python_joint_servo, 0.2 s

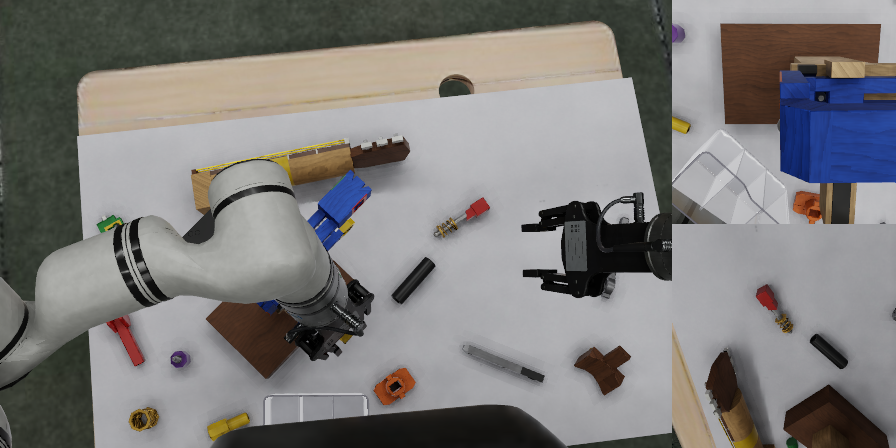R joints 39 34 -167 -116 142 18 83, 241 -199 281, 17 52 -84, -99 9 -15, 38. L joints -58 -110 128 90 114 91 -298, 184 0 212, -21 -16 -96, 64 -77 -1, 31. Camera 147 14 1018, 19 -2 -98, -11 -99 0
right.servo_j([0.683, 0.596, -2.912, -2.027, 2.480, 0.306, 1.450])
right.gripper.move(0.038)
left.servo_j([-1.020, -1.927, 2.238, 1.567, 1.985, 1.584, -5.202])
left.gripper.move(0.031)

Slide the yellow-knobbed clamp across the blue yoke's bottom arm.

left.servo_j([-1.030, -1.914, 2.277, 1.557, 1.967, 1.540, -5.208])
left.gripper.move(0.030)
